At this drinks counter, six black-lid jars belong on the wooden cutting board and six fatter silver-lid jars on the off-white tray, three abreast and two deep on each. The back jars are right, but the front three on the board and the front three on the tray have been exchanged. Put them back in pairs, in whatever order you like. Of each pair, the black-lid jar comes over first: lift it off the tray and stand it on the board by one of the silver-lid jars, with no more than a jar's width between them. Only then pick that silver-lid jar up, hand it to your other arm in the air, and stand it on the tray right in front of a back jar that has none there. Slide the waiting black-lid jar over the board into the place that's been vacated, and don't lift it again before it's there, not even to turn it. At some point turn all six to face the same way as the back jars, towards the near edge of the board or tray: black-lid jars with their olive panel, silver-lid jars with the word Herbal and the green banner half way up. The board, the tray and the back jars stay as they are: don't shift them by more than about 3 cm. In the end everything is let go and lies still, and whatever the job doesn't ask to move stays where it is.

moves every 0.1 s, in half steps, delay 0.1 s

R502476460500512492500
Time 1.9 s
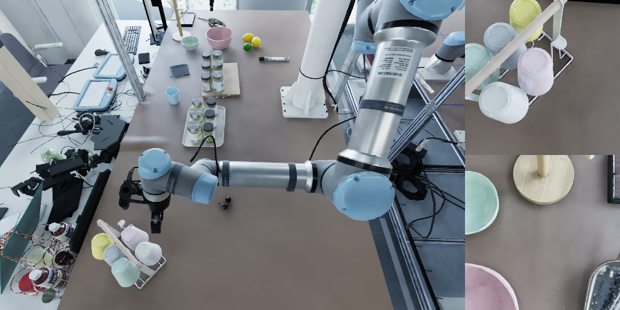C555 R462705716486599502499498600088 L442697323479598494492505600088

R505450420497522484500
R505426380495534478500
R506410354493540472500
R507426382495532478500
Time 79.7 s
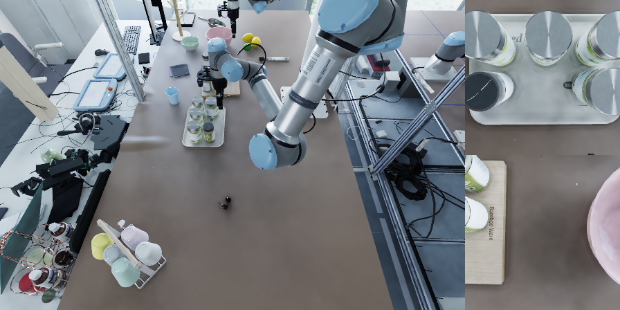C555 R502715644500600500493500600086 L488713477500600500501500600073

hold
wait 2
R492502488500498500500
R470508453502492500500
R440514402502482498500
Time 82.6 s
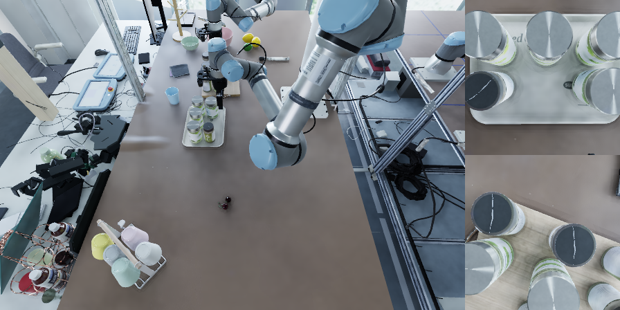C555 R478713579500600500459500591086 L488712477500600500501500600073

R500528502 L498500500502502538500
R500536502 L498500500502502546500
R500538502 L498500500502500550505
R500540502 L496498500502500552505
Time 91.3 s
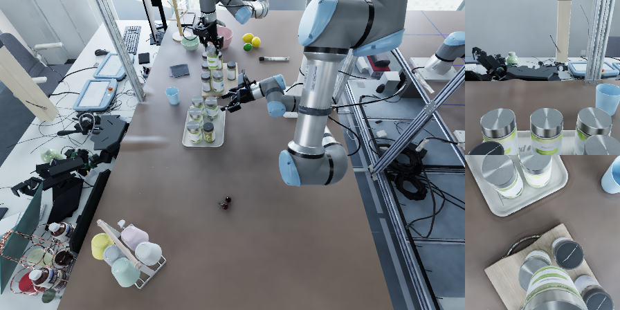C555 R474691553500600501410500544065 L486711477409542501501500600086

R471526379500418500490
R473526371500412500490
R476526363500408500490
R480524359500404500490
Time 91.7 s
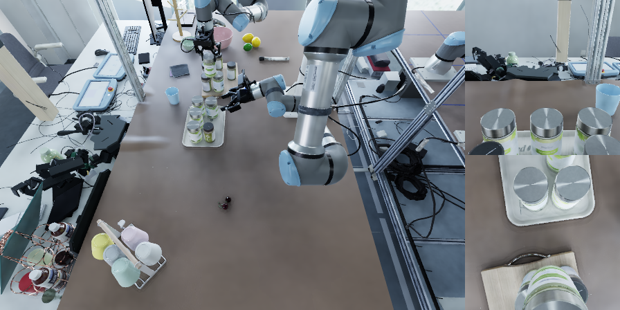C555 R470694539500600501401500512065 L486711477409542501501500600086

R484522355500400500490
R488520352500400500490
R492518352500398500490
R498514354500400500490
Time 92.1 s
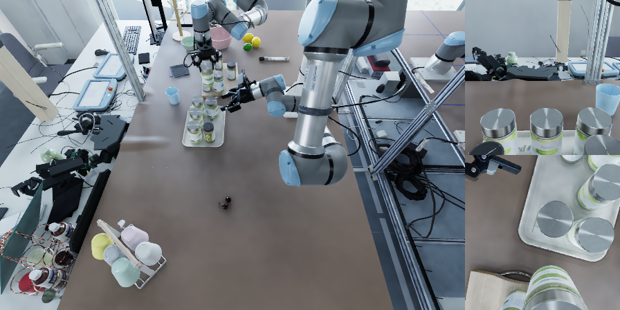C555 R468697522500600501404500471065 L486711477409542501501500600086

R502512356500400500490
R506508360500402500490
R511506365498406500490
R515504373498408498490
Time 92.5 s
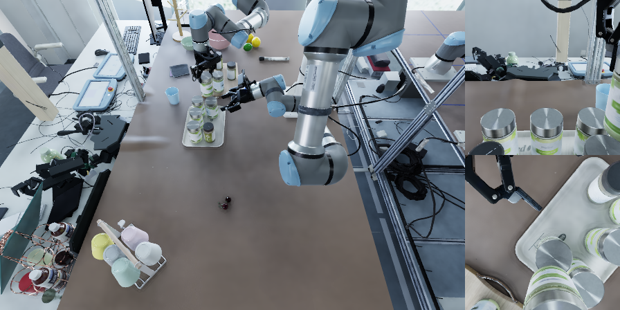C555 R468698505500600501424501435065 L486711477409542501501500600086

R517502381498414498490
R519500389500420500490
R520498399500426500490
R520496411500434500490
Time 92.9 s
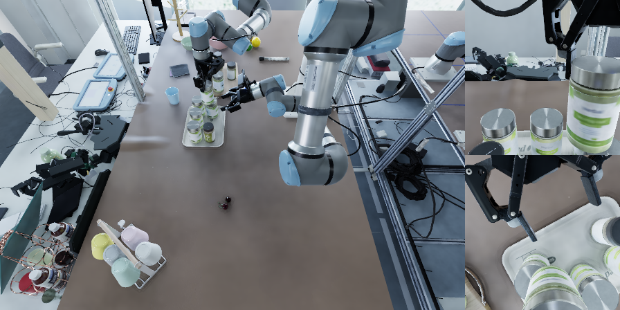C555 R469699492500600500449500414065 L486711477409542501501500600086

R519496423500442500490
R517496435500450500490
R514496449500460500490
R511498464498472500490
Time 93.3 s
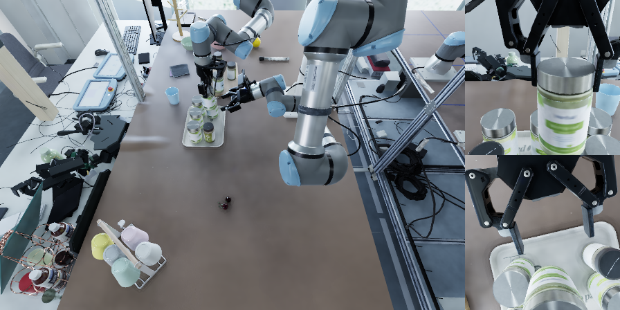C555 R472699481500600501476501403065 L486711477409542501501500600086

R507498476498482500490
R503498486498490500490
R502498492
R500498496
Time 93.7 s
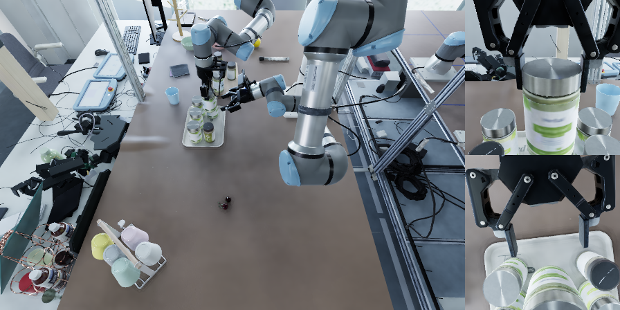C555 R473698477500600500486500401065 L486711477409542501501500600086

hold
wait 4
L488498500
L476498501
L464498501
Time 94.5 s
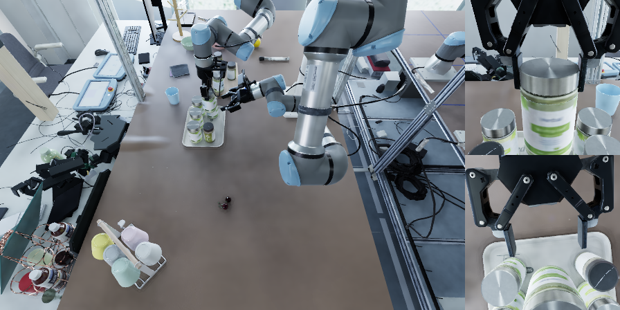C555 R473698477500600500487500401065 L486711477409542501501500600086

L456500500
L458500500
L456500500
L454500500
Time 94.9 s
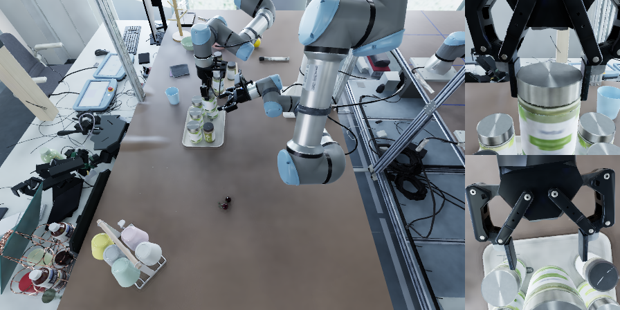C555 R473698477500600500486500401065 L481711477409542501502500600086

L452500500
L450500500
L456498500
L462498500
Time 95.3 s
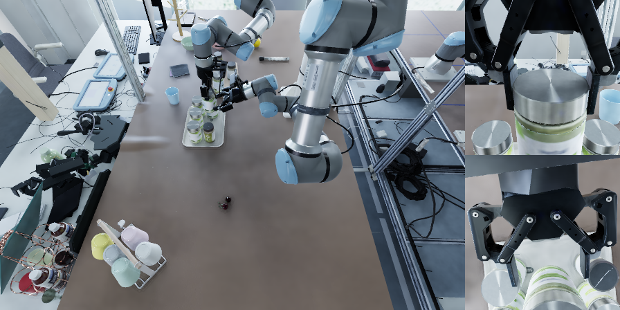C555 R473698477500600500486500401065 L476711478409542501502500600086

L468498499
L476500499
L480500499
L488500498500500500460
